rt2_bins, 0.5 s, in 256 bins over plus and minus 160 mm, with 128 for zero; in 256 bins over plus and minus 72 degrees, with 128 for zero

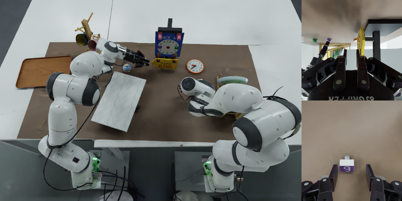R 442 -255 31, 35 -22 -91, -49 -87 2, 48. L 630 37 112, -5 -88 -47, 100 -6 1, 24. Camera -168 -4 1145, 44 1 -90, 2 -100 0

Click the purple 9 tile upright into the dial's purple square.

0 128 128 128 128 128 128 116 128 128 128 128 128 128 186
